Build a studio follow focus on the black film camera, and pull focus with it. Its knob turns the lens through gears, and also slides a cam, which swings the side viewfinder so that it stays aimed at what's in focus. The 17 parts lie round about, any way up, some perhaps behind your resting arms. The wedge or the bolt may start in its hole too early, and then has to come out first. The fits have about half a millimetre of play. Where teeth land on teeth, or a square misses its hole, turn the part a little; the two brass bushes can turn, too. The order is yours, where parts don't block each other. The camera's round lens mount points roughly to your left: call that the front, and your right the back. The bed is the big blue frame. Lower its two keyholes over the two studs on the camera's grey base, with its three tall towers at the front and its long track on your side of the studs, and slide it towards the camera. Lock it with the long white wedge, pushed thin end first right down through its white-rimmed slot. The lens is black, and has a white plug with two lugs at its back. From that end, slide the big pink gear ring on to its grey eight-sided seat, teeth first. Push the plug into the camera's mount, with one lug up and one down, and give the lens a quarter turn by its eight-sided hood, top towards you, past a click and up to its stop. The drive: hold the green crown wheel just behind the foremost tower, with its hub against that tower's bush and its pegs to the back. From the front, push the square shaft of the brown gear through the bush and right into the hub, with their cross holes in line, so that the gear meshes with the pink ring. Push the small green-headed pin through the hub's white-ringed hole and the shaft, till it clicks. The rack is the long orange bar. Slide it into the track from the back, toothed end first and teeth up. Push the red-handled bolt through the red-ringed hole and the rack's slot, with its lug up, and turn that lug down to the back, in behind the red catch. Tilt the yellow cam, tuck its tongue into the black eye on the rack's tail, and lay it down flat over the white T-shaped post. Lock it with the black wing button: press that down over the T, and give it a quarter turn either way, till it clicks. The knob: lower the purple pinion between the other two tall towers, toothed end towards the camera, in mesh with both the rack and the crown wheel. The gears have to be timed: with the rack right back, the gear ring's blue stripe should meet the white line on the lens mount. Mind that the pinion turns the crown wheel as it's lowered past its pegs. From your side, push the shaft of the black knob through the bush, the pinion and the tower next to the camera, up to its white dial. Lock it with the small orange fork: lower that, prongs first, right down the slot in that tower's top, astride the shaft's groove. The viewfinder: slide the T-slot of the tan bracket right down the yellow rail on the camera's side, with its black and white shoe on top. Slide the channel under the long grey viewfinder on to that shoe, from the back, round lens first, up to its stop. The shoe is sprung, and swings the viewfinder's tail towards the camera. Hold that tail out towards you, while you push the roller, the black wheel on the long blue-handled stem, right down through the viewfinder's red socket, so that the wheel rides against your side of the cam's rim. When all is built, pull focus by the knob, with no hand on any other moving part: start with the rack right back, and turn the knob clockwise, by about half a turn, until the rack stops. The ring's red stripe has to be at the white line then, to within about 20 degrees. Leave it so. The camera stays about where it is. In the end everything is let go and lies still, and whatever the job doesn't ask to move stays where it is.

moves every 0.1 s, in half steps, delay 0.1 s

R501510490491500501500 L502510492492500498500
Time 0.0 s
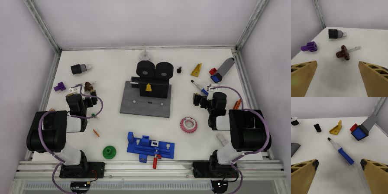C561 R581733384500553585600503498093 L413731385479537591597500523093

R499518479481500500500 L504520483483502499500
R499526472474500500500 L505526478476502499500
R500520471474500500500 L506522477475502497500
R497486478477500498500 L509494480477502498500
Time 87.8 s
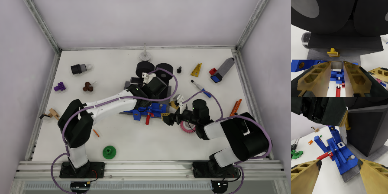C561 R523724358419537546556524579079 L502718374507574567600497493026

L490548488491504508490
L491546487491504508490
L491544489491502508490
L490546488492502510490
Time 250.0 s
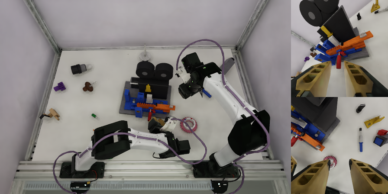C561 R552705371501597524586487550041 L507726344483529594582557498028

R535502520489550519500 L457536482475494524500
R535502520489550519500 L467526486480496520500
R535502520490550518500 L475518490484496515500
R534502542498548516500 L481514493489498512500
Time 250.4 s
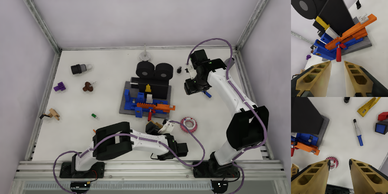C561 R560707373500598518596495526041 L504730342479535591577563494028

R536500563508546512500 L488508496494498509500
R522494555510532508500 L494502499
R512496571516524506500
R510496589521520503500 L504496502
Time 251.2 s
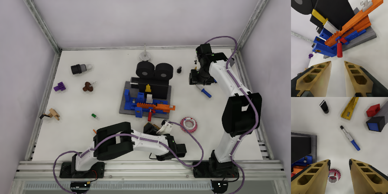C561 R567713387501598519600500497041 L501731340476538590573567491028

R525500615530524495500 L507496503
R522498596526520495500 L507496503
R523500595526520495500 L506496501
R528498599528522496500 L504496502
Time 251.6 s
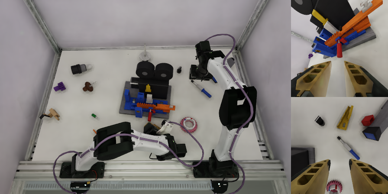C561 R569717398504597525599499489041 L501731341476538590574567492028

R535504616533524495500
R528500594528520496500
R529502589526520495500
R527498585526518495500
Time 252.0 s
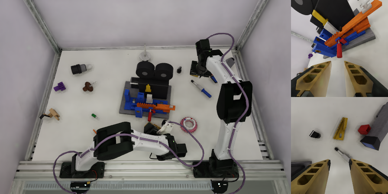C561 R572721408508595531598498480041 L501731341476538590574567492028

R529498589527518497500
R528500580524518496500
R527498571522516497500
R518490560521512496500
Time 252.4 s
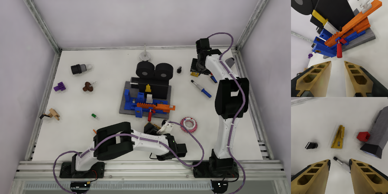C561 R575724415511593535596499473041 L501731341476538590574567492028

R518490553519510497500
R517490548517508496500
R516494547515508497500
R518496546514508496500
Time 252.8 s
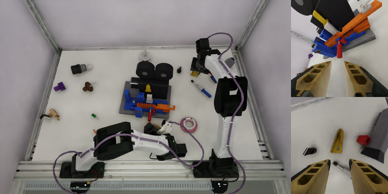C561 R576726418512592537596499470041 L501731341476537590574567492028

R517498544512506497500
R517498544512506497500
R516494542512506497500
R512488537512506497500
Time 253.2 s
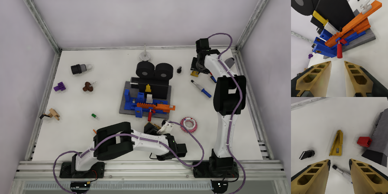C561 R577728420513592536595498469041 L501731341476537590574567492028

R510484534515506497500
R511484531512504497500
R511484531512504497500
R510484530512504497500
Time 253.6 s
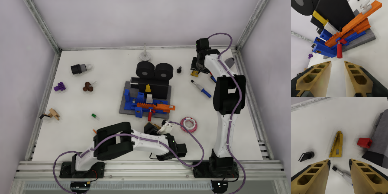C561 R578728421514592537595499469041 L501731341476537590574567492028

R510486527511504498500
R508492519508502497500
R505498511
R501500504
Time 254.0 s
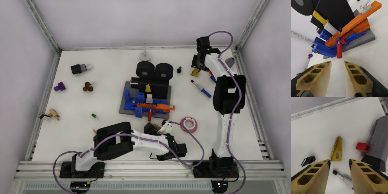C561 R579727424515590541594499467041 L502731341477537590574566492028

hold
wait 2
R500508507501500502500
R504516517
R511530524501500502493
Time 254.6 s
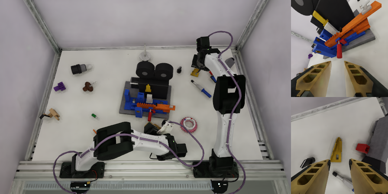C561 R579727425516590541594499467041 L502731341477537590574566492028

R517540530501502502493
R515540523501500502495
R510536522
R502526518
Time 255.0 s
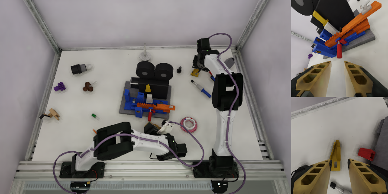C561 R582734429517590541594499465035 L502731341477537590574566492028

R499520517501496502500
R499514513
R498510508
R498506504
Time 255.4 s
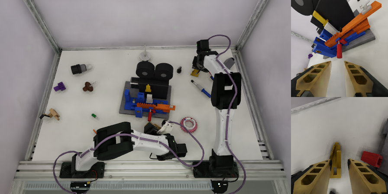C561 R582738431517590541593499464035 L502731341477537590574566492028

R497502502
R497502502
hold
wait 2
R497502499498496501465
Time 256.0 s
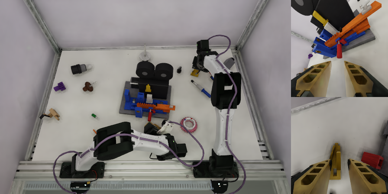C561 R583738432517590541593499464035 L502731341477537590574566492028

R496502501498498501465
R497500499498498501487
R498502497498500501493
R498500497498500501493
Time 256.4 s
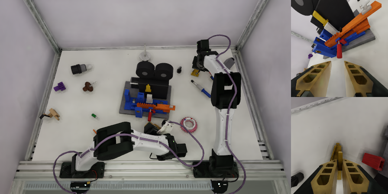C561 R582738432516590541594499466008 L502731341477537590574566492028

R499500496498500501493
R501494487493500500493
R500488478490500499493
R501464480490500499493
R502444484493500500493
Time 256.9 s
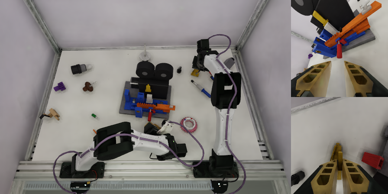C561 R582737431515590540594499466008 L502731341477537590574566492028

R501434497500500500493
R501434504504500499493
R501456497
R502468492
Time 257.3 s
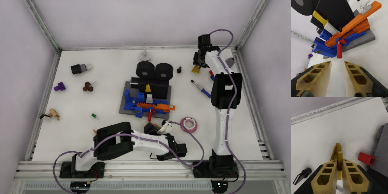C561 R582730433515590541594499466008 L502731341477537590574566492028

R502478489
R501478490
R502478492
R502478492
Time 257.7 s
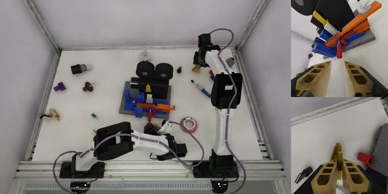C561 R582730432515590540594499466008 L502731341477537590574566492028

R501478494
R502476496
R502476499
R502476499
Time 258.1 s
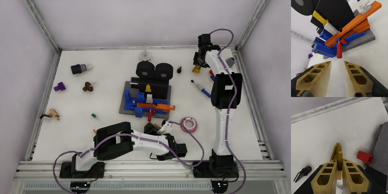C561 R582730432515591539594499466008 L502731341477537590574566492028

R501476502
R501482502
R501494502
hold
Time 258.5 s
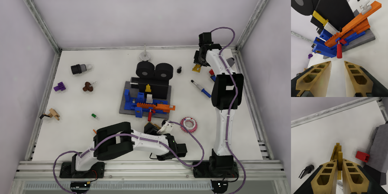C561 R582727432515590541594499466008 L502731341477537590574566492028

R502506499
R500506500
R500506500
R500506500
R500506500
R502506499
R500506500
R502506499
R488502482492488498493 L493486497491496501500
R474500464482474498493 L488474493481490503500
R461488451479466497493 L494446494475484495500
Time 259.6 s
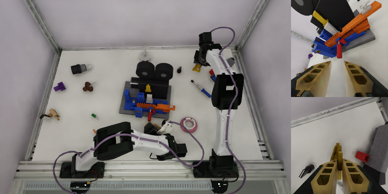C561 R582727431515590540595498468008 L502731341476538590574566492028

R451472443480462499493 L501420497472480487500
R447458444484462501493 L498406501472478482500
R439454442485460503493 L488400500473478480500
R435462440483458504493 L480404494474480481500
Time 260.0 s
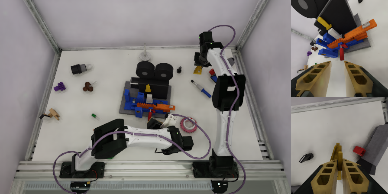C561 R580723425513593535598493482008 L506720341474548584580559491028

R434474435481458503493 L474406493474480481500
R448490446483468504493 L475432490478484488500
R450488442483468504493 L475432490476486485500
R447482437483466504493 L475426488474488481500
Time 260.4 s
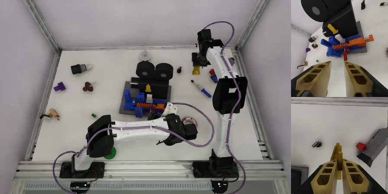C561 R574717420508594532600493498008 L506708341474558578586550491028

R445474433483464504493 L479418490473488477500
R437464424483458504493 L464428507467490479500
R434462417482454505493 L447450520459494484500
R444474424482460505493 L447476520461498492500
